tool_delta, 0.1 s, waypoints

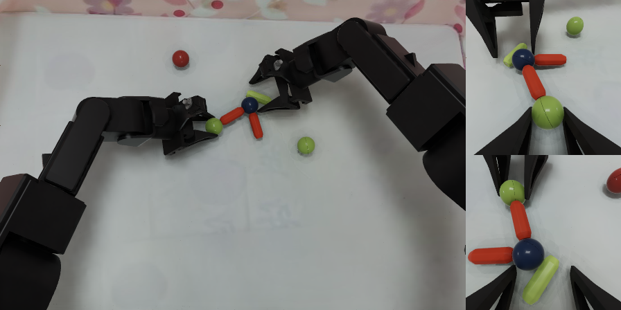R 110 770 312, -69 70 -18, -26 -1 97, 59. L 12 769 243, 83 55 13, 15 0 -99, 33. Camera 790, 7 97 24, 100 -7 0

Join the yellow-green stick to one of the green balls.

R500500500500499500491 L500500500500500500490
